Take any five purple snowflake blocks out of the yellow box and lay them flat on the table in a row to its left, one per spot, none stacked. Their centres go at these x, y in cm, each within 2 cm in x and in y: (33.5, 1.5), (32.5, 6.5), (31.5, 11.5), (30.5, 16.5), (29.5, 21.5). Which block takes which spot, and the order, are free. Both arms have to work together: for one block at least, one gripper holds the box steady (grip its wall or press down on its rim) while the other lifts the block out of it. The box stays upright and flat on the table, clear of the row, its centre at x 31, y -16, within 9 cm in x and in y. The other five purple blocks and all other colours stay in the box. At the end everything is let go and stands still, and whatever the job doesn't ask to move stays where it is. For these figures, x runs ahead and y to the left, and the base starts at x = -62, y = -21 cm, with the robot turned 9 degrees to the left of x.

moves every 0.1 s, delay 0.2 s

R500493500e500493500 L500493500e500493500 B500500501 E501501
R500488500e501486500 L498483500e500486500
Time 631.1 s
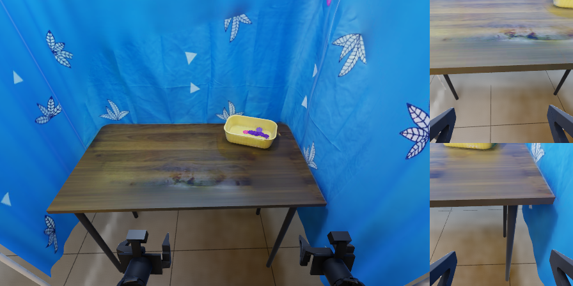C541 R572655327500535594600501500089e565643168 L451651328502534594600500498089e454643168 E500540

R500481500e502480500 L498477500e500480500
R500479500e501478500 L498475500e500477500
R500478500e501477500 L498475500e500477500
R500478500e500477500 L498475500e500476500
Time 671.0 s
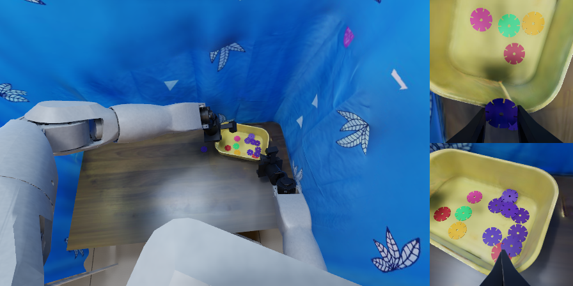C567 R554724331476556579597508524000e557649189 L499722350523597503503502400030e412609300 E520566

R499501498 L463511492499500503500e484498488
R499500498 L469520491499500502500
L470527492
R500501498 L477529495
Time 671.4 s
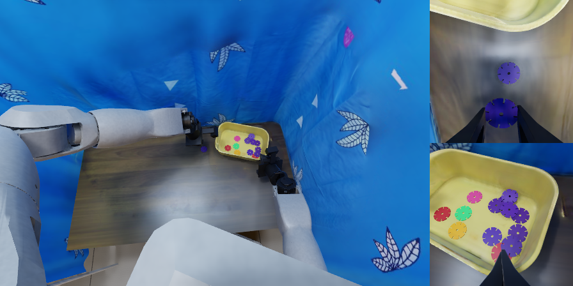C567 R554724331476556579597508524000e557649189 L483727346518598502503501400030e404608296 E520566

R500501498 L483529495
R499501498 L496522495
R500501498 L503515497
L504508499
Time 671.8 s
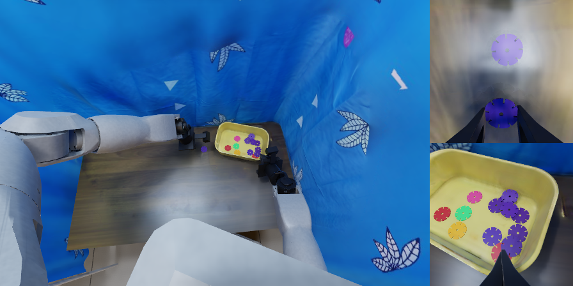C567 R554724331476556579597508524000e557649189 L475738346516599502504501400030e405610294 E520566

R500501498 L502506500
L498504500500500501519
R500501498 L497502500500500501519
R500501498 L498501499500500501514
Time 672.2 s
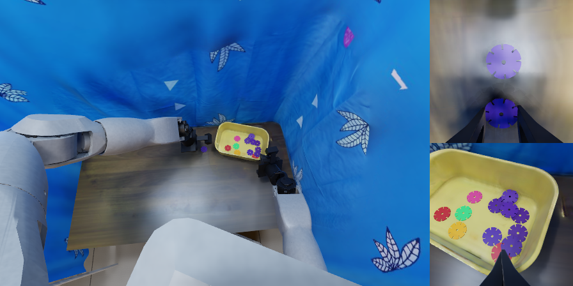C567 R554724331476556579597508524000e557649189 L478740346517598502503501400035e407612294 E520566

R500501498
hold
R500501498
hold
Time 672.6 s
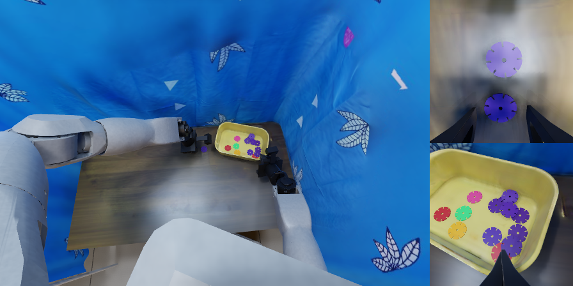C567 R554724331476556579597508524000e557649189 L477740346516599502503501400048e407612294 E520566

R500501498
R500501498
hold
R499501498
R500500498
hold
R500501498
R500501498
R499497499 L501492500500500500496
R499493500 L502485500
R498488502 L512472500500501499500
R498482504 L520462500500503499500
R498470501503500500540 L524465504501504499500
R499459498504500500540 L526471506501505499500
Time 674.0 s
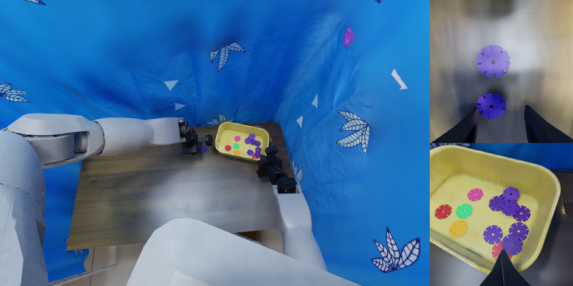C567 R553724330476559577597509523000e557648187 L480735342515599500501500400045e406610295 E520566

R500458483504500500540 L532477503500506499500
R500466468504499501540 L540478501500508499500
R500475455503499501540 L558481498500511498500
R501482450502500501536 L572482497500513498500
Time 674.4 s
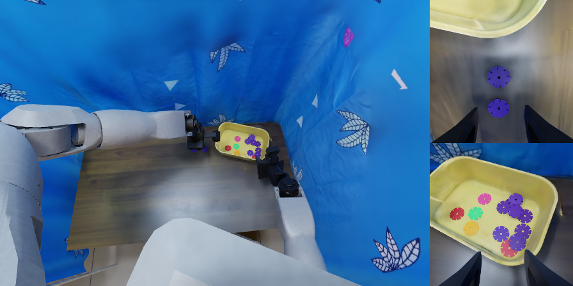C567 R552712323476558578597508524053e557647177 L489726344515599500494501400045e408608299 E520566

R500481450502500501519 L577486499501513498500e547512516
R498478453503500501507 L577489500501513498500e551512514
R498476455503500501500 L572493499500511498500
R499477454503500501500 L570494497499511499500
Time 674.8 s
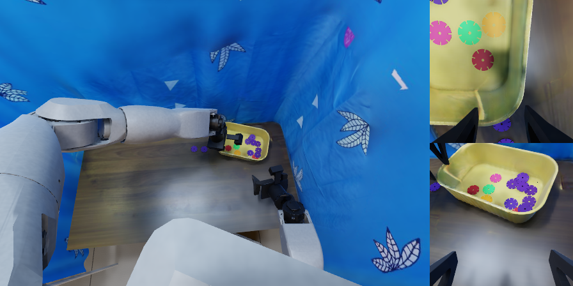C567 R549709301475560576597510523088e555641157 L515720341516599497476501403045e421610303 E520566

R499478456503500501500 L568497500500508498500
R499479457503500501500 L566501501501505498500
R499481470503500501500 L545508499
R500482482504499501500 L525513498
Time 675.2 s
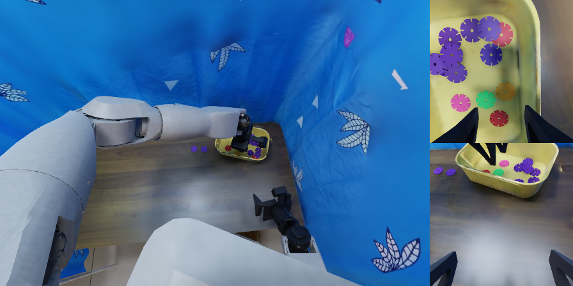C567 R549706281475560576597511523088e554634141 L539721340517598495466501406045e440614306 E520566

R500484497504499501500 L509519499
R503483506505500500500 L497527502
R502484510505500500500 L496525499
R501485510504500500500 L499519497
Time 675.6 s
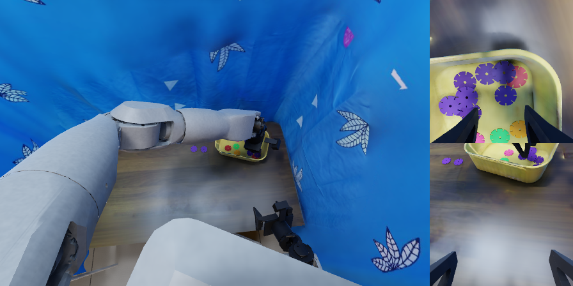C567 R550707275474561575597512523088e557631134 L547729341518598495465502406045e454619305 E520566

R501485510504500500500 L503510497
R500485509505500500500 L505505498
R501488507504500500500 L503502500e504503495
R501494504 Le501503496
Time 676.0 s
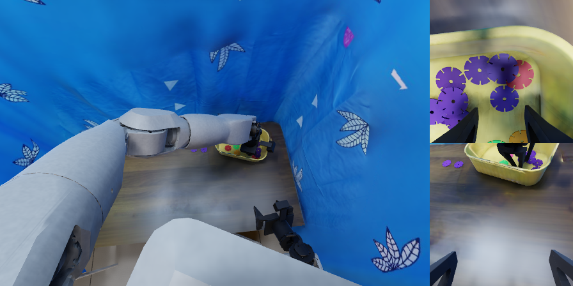C567 R550704276474559577597511524088e557631134 L547735341517598495465501406045e457621303 E520566

R501496502
R501496502 L500498499
R501497502 L500497500
R500498501 L500497500
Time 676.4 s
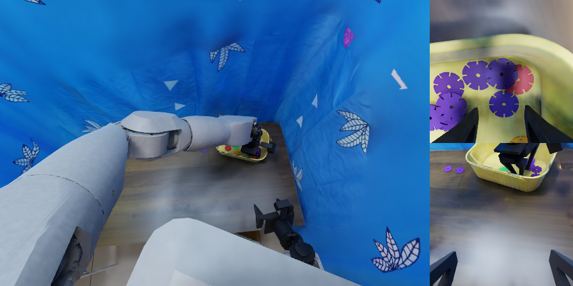C567 R550704277474558577597511524088e557631134 L546737341517599495465501406045e457622302 E520566

L500497501
L501498501
L500498501
L500498500
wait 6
L501501501500500500506
L501503503500500501506
L500505503
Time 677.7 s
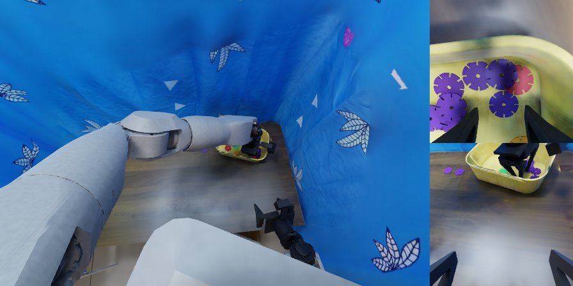C567 R550703277474557578597511524088e557631134 L547737341517598495465501406046e458622302 E520566

L502506500
L503506498
L501507499
L500507498
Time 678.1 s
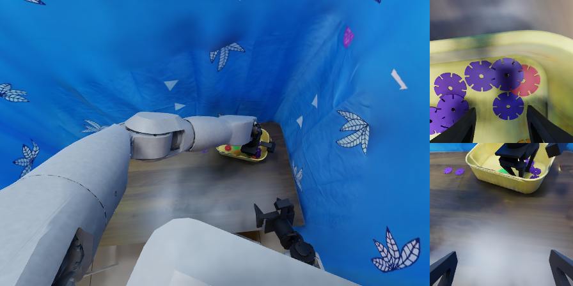C567 R550703277474557578597511524088e557631134 L547739342516599495465501406049e460623301 E520566

L500508497
L501504498500500500476
L501502498500500500476
L500500497500500499487
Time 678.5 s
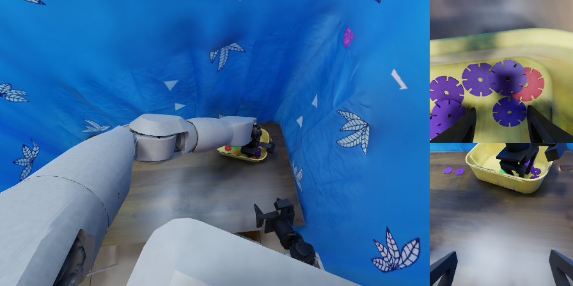C567 R550703277474557578597511524088e557631134 L547741342516599495466501406039e462623300 E520566

L500500498
R500498500 L499501497
L500502496
L500496498500501500506
